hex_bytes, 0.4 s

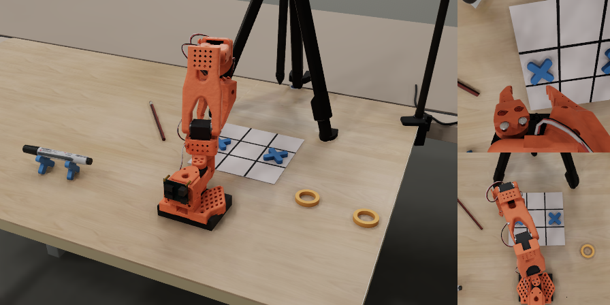R -31 513 974, -3 99 -13, 84 -5 -53, 41. Camera 565, 0 51 86, 100 0 0

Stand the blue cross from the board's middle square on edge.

82786487C8258246DFA1A
